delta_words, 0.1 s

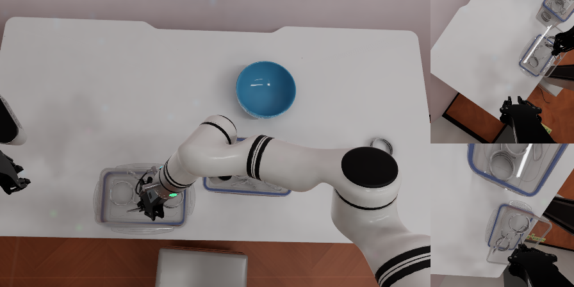R -134 765 58, -44 87 -21, 36 -5 -93, 4. L -373 702 112, 0 100 0, 57 0 -82, 25. Camera 846, 3 97 25, 100 -3 0

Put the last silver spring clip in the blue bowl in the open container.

R left 1 down 9 near 3 tipaway 0 close 4 L right 0 tipaway 0 open 1
